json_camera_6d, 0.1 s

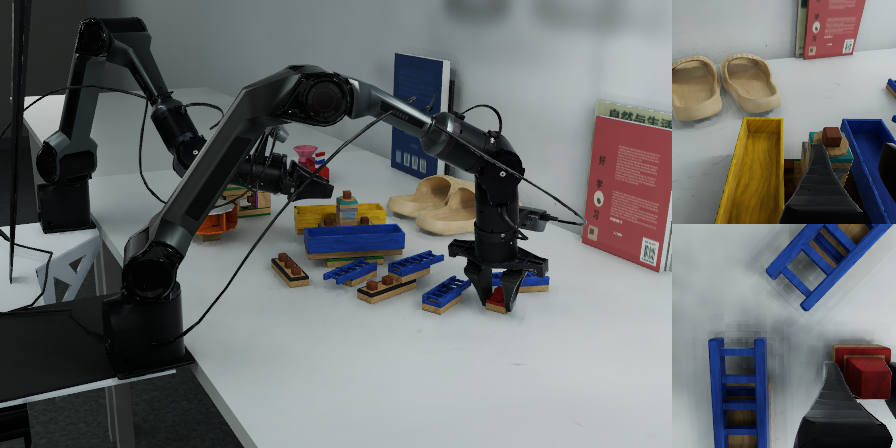R 234 107 1098, 15 86 49, 81 18 -56, 31. L -21 -63 1291, 95 19 24, 18 30 -94, 38. Camera 451, 1 -95 -30
{"right": {"position": [0.234, 0.107, 1.098], "rotation": [0.569, -0.479, 0.669, 0.810, 0.182, -0.558], "gripper": 0.031}, "left": {"position": [-0.021, -0.063, 1.291], "rotation": [0.254, -0.934, -0.250, 0.175, 0.299, -0.938], "gripper": 0.038}}

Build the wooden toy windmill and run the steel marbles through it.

{"right": {"position": [0.234, 0.107, 1.098], "rotation": [0.569, -0.479, 0.668, 0.809, 0.183, -0.558], "gripper": 0.000}, "left": {"position": [-0.019, -0.069, 1.292], "rotation": [0.254, -0.938, -0.237, 0.188, 0.288, -0.939], "gripper": 0.038}}
